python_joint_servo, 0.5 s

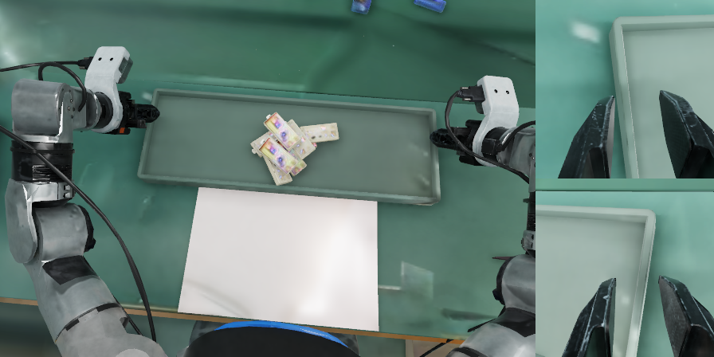R joints -67 -57 28 38 59 74 23, 384 -235 59, 47 30 -83, 17 -95 -25, 28. L joints -72 58 -24 36 -46 88 -28, 370 248 56, 42 -27 -87, -9 -96 26, 28. Camera 100 17 637, 30 3 -95, 11 -99 0
right.servo_j([-1.177, -0.999, 0.495, 0.659, 1.038, 1.295, 0.409])
right.gripper.move(0.028)
left.servo_j([-1.258, 1.019, -0.420, 0.623, -0.801, 1.531, -0.492])
left.gripper.move(0.028)

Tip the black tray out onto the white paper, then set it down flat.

right.servo_j([-1.321, -0.904, 0.689, 0.907, 0.880, 1.272, 0.621])
right.gripper.move(0.027)
left.servo_j([-1.310, 0.988, -0.545, 0.746, -0.749, 1.478, -0.588])
left.gripper.move(0.027)
